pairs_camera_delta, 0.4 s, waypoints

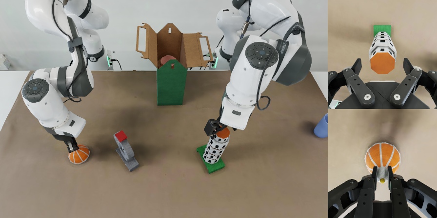R -351 146 863, -3 58 82, 46 73 -50, 20. L 199 81 746, -3 58 82, -93 29 -24, 86. Camera 878, 2 -58 -81

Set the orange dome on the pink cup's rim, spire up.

R: position x=+0 y=+2 z=-1 grip=-20 | L: position x=+0 y=+0 z=+0 grip=+1
